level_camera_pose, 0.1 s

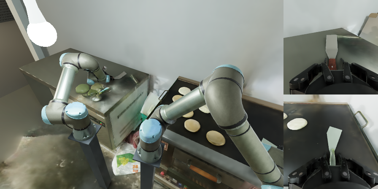R 723 830 417, 29 82 50, 86 0 -50, 46. L -340 937 1458, 63 66 42, 55 0 -83, 51. Camera 957, 0 63 78, 100 0 0
R681708354529582550586500450046 L415734614563566542555500417051

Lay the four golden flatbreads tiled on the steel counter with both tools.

R681708354529582550586500450045 L415735614563565542555500417051
